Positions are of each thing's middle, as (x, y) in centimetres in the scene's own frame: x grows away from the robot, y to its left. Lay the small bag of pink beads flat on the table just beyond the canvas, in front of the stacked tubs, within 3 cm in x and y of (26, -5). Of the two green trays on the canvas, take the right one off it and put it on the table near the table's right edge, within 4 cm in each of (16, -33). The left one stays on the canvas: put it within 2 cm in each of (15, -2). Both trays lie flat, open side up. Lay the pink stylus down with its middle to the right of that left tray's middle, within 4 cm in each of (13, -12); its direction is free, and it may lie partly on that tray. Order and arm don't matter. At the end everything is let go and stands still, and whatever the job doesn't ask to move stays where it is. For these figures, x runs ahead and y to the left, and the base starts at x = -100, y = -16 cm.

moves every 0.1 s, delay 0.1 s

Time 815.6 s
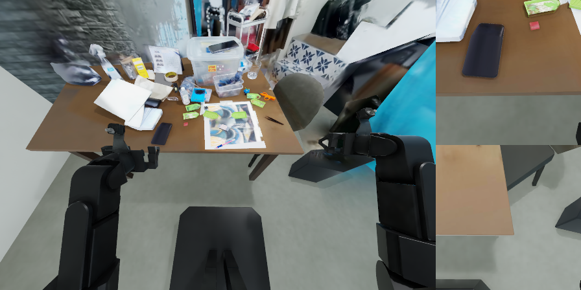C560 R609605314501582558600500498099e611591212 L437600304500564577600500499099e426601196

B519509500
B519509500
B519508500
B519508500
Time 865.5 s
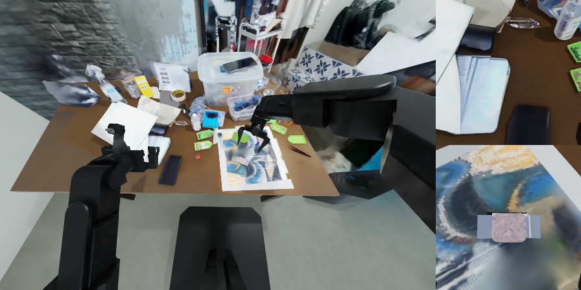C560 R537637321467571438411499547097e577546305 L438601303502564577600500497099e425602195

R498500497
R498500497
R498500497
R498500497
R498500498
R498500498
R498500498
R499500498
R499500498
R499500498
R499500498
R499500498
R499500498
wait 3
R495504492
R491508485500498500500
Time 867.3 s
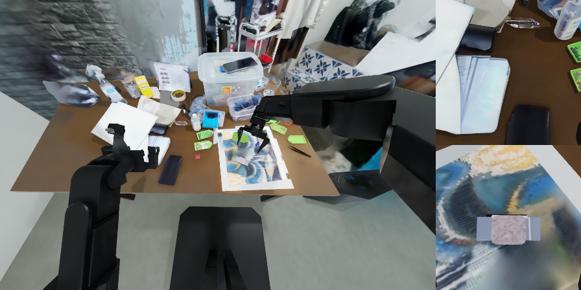C560 R537638320468571438411500546097e577547305 L438601303502564577600500497099e425602195

R488510480499497501500
R487509481499497502500
R487507486499498502500
R488507489500498502500
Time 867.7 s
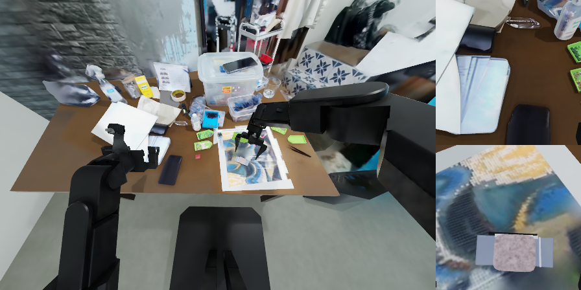C560 R534643313471572436409501542097e576550304 L438601303502564577600500497099e425602195

R490507493
R492506494
R494505497
R495505499
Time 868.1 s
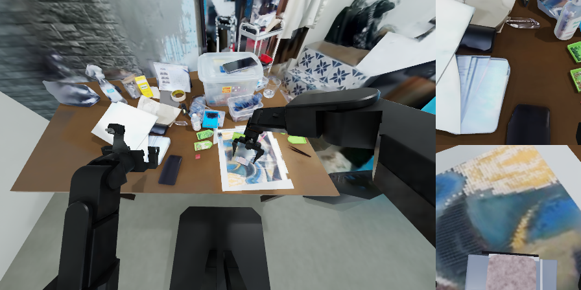C560 R532646309472571436409501540097e575553303 L438601303502564577600500497099e425602195

R497504502
R498503504
R500503507
R501504507
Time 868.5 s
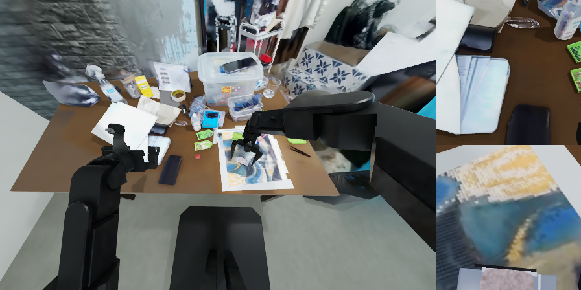C560 R530648308472571435408499539097e574554303 L438601303502564577600500497099e425602195

R501504506
R501504505
R501504505
R501503504
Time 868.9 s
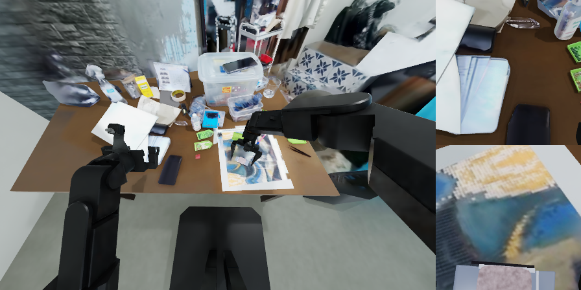C560 R530648308471570435409499540097e573555302 L438601303502564577600500497099e425602195

R501503504
R501503504
R501503504
R501503504
R501503504
R501503504
R501503504
R501503503
R501503504
R501503504
R501503503
R502504503
R502505504
R501505504
R501505504
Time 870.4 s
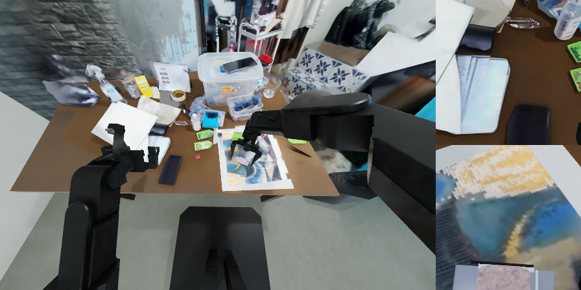C560 R530648309470569434409499541098e573555302 L438601303502564577600500497099e425602195

R501505503501501499492
R502505503501501499492
R500505503502500499485
R500504503502500499485
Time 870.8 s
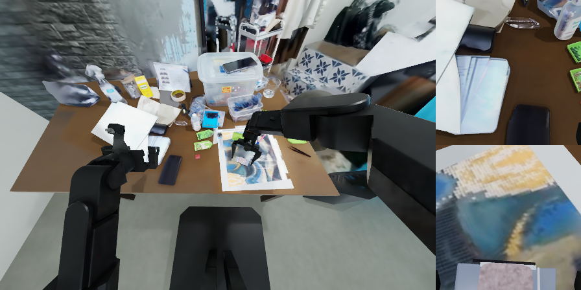C560 R530649309470569434409500542089e573555302 L438601303502564577600500497099e425602195

R499504502502500499485
R500504502502500499485
R500503501502500500485
R501503502502500499485
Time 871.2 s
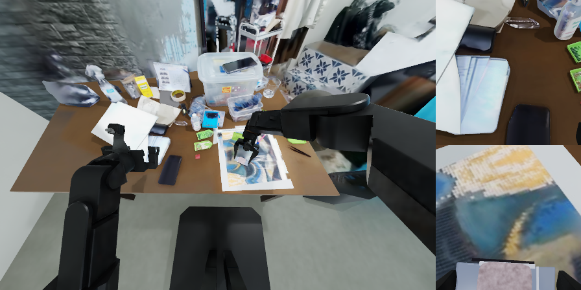C560 R530649309470569434409500542065e573555302 L438601303502564577600500497099e425602195

R501503502502500499485
R502502502502500499485
R502502502501500500485
R502502501501500500486
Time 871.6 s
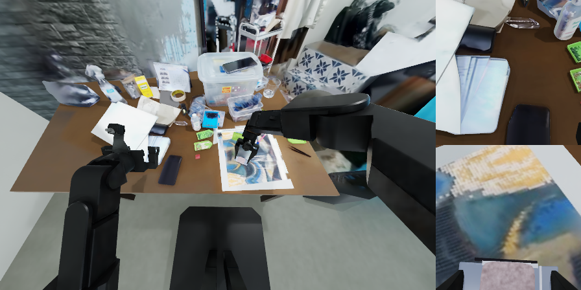C560 R530649309470570435409500542057e573555302 L438601303502564577600500497099e425602195

R502502501501500500492
R502502501501500500492
R502493501501500499492
R502483501
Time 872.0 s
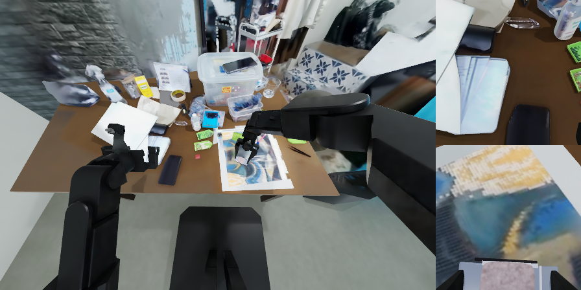C560 R530649309470570435409500542057e573555302 L438601303502564577600500497099e425602195

R502472507
R503466515
R504466528503500502490
R504473529503500501490
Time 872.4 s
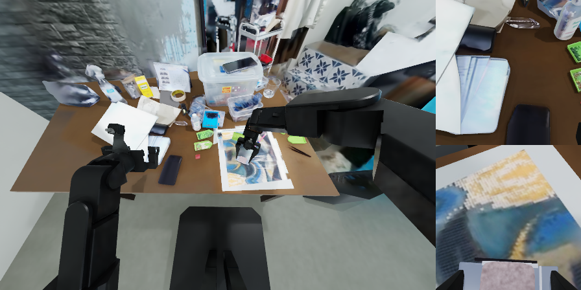C560 R531643309472570434408501540057e576552303 L438601303502564577600500497099e425602195

R505485518
R506493513
R505494511
R505494511
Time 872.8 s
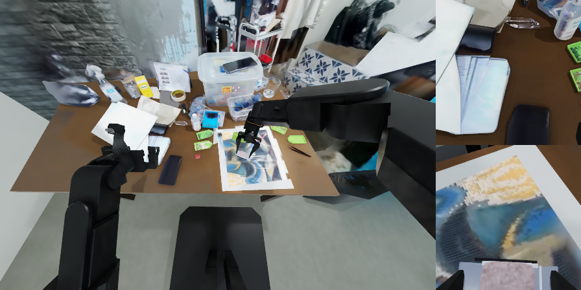C560 R531638312471569434408500540057e576548304 L438601303502564577600500497099e425602195

R504494511
R504494511
R504495510
R503495508
R504496508
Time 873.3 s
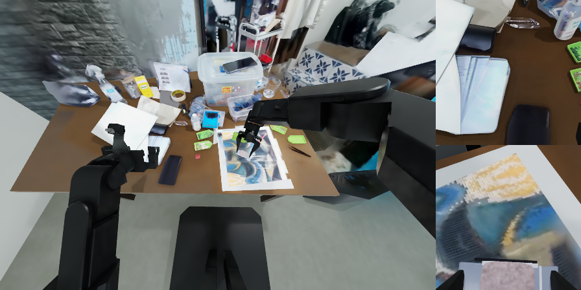C560 R531638313471569434409500540057e576548304 L438601303502564577600500497099e425602195

R503495508
R503495508
R503496508
R503495508
R503496508
R503496508
R503496508
R503496508
R504496516501513500490
R505497524501525500490
R504497525501531501490
R508500521500531501490
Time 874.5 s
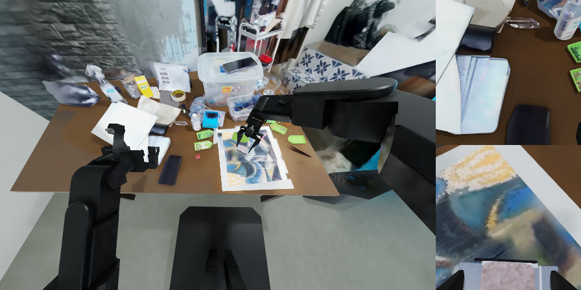C560 R532636321459572444419500558057e579548303 L438601303502564577600500497099e425602195

R504504512498530503490
R503506510498530503490
R503503511498530503490
R504502512498531503490
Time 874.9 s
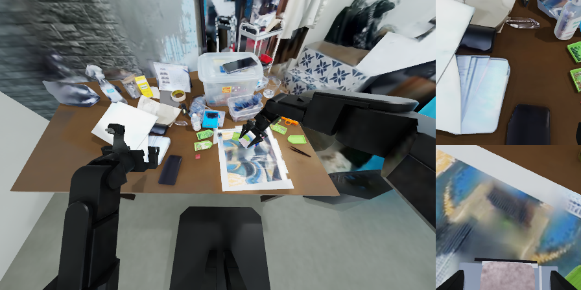C560 R533636328440573467451499587057e591553297 L438601303502564577600500497099e425602195

R503502512499531503490
R503502509499530504490
R501500507499528504490
R500498507500527504490
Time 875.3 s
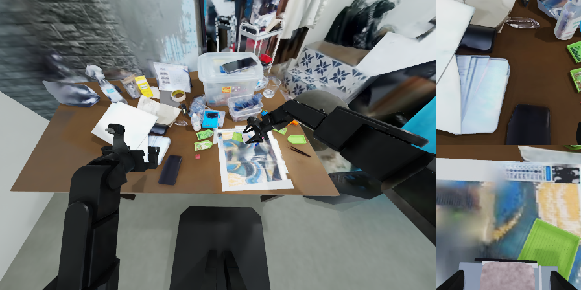C560 R536638336432573497495499600057e602565285 L438601303502564577600500497099e425602195

R499497507501527504490
R499497505500527503490
R498498504500526503490
R496496504501526504490
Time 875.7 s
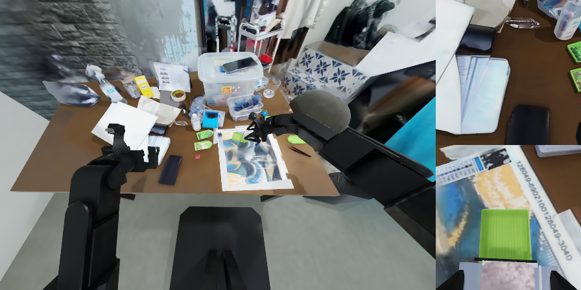C560 R538638343437573528538498592057e607575272 L438601303502564577600500497099e425602195

R496495505501526504490
R495495505500525504490
R492494507500526504490e483531475
R488493508501526505490e475532478
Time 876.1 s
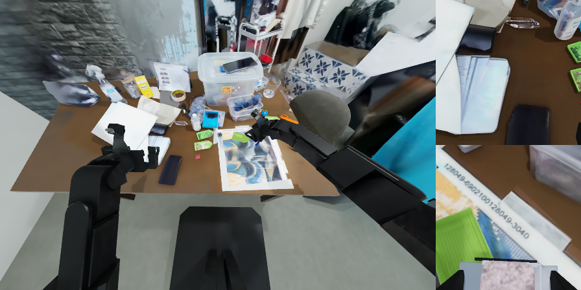C560 R543639349455573552573497568057e606584262 L438601303502564577600500497099e425602195

R489495508502526505490
R495497510501526503490
R498498516501524503490
R496500520501522503490
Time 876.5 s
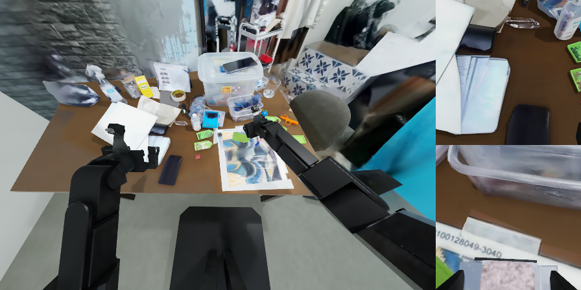C560 R542638355478570567594498534057e595593258 L438601303502564577600500497099e425602195

R501508523499513501490
R505514526498503501490
R512511528
R512511525500503500490
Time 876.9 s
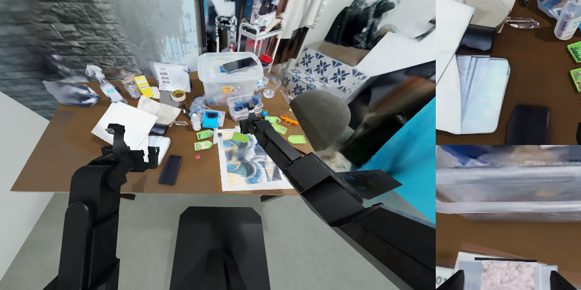C560 R541641363485570570598499521057e586596262 L438601303502564577600500497099e425602195

R504514513
R500514507
R501509505
R502505506
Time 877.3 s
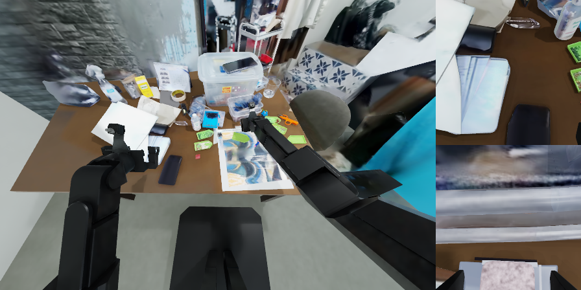C560 R543646368487570570598498520057e583594267 L438601303502564577600500497099e425602195

R500504505
R498504505
R498502504499501501532
R499500503499501501532
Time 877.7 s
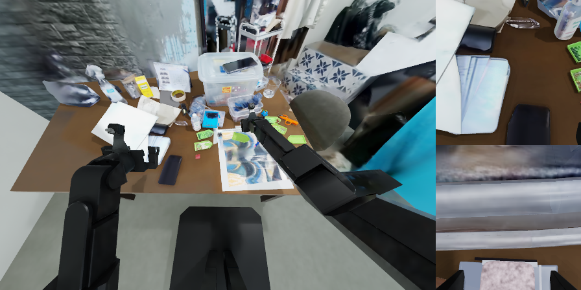C560 R543648369487570570598498519061e582593269 L438601303502564577600500497099e425602195

R500498502500501501522
R500498502
R499499501
hold
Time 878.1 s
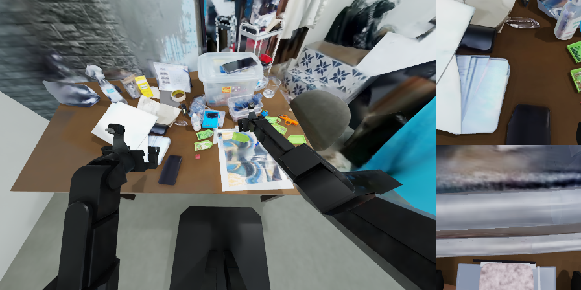C560 R543648369488570570598498519086e582593269 L438601303502564577600500497099e425602195

hold
hold
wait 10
R502488493
R504478485
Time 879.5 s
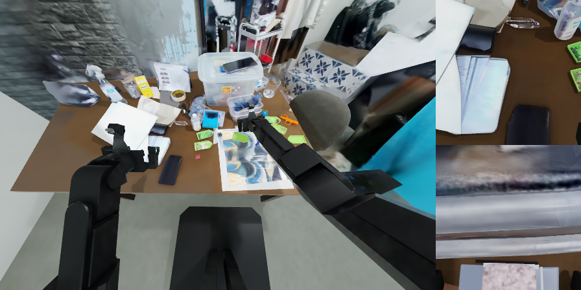C560 R543648369488571569598499518086e583593268 L438601303502564577600500497099e425602195

R509462474503498501500
R518462460
R530465453
R535463455503498501500
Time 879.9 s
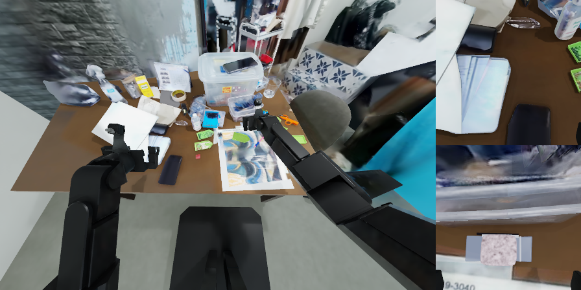C560 R549635360488572569598499518087e592594260 L438601303502564577600500497099e425602195

R543467457503499501505
R548474457502499500505
R549480456501498499506
R551480457
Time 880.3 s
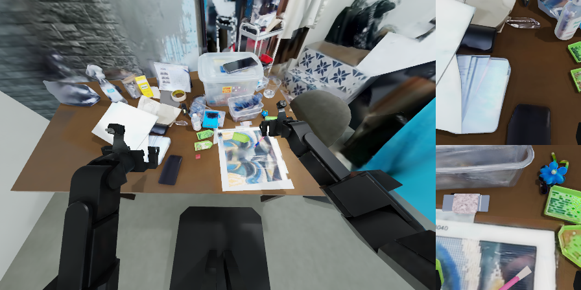C560 R566625344487570570598500518091e609590243 L438601303502564577600500497099e425602195

R551479457501499499505e539476449
R551479457e536472449
R546481459
R545482462
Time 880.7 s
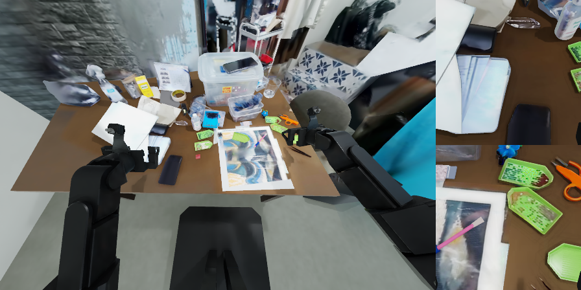C560 R587617329486570570598501518095e624581224 L438601303502564577600500497099e425602195

R538484467
R531487470
R523490475499499499505
R518492478499498498505
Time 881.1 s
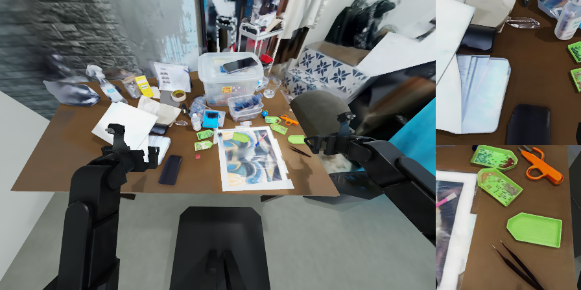C560 R602612317487570571599501517096e633568211 L438601303502564577600500497099e425602195

R508496486
R500499491
R495499495
R495500495
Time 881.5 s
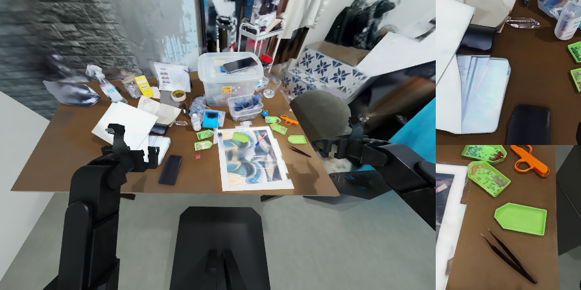C560 R607610314488570570598499518099e636563207 L438601303502564577600500497099e425602195

R495500495
R495500495
R495500495
R495500495
R496500495
R498500497
hold
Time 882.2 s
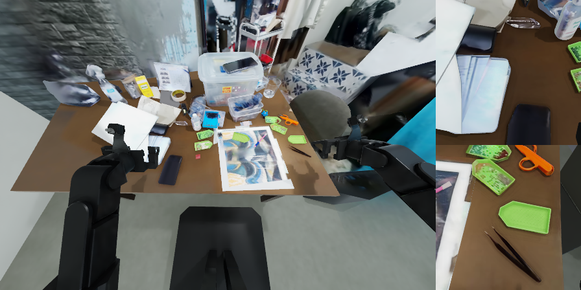C560 R605610313487570570598499519099e636562207 L438601303502564577600500497099e425602195

hold
hold
hold
hold
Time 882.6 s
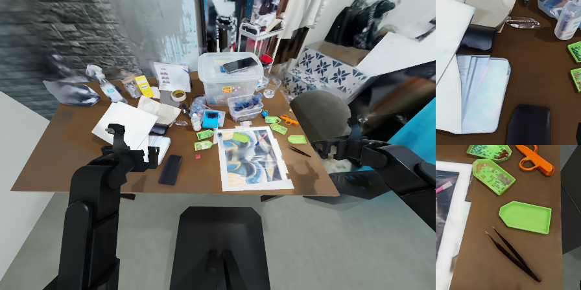C560 R605610313487570570598499519099e636562207 L438601303502564577600500497099e425602195

hold
hold
hold
hold
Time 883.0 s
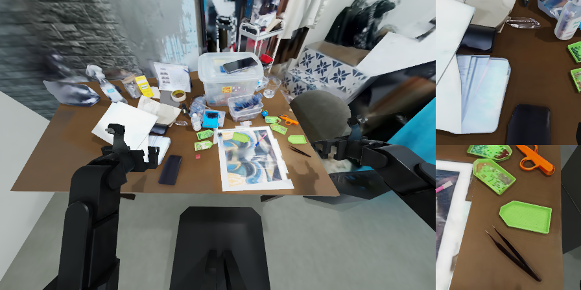C560 R605610313487570570598499519099e636562207 L438601303502564577600500497099e425602195

hold
hold
hold
hold
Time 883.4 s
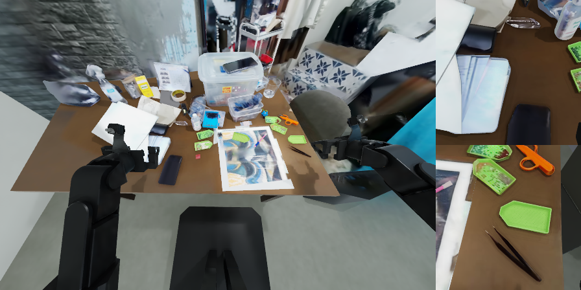C560 R605610313487570570598499519099e636562207 L438601303502564577600500497099e425602195

done
